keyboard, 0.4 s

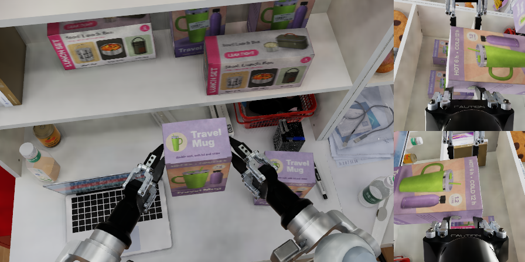R 68 721 315, -61 14 78, -1 -99 16, 47. L -69 717 297, 42 13 90, 3 99 -15, 46. Camera 1172, 0 90 44, 100 0 0

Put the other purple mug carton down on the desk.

R> d22 f106 s4 e3 x1 L> d22 f106 s2 e1 x1
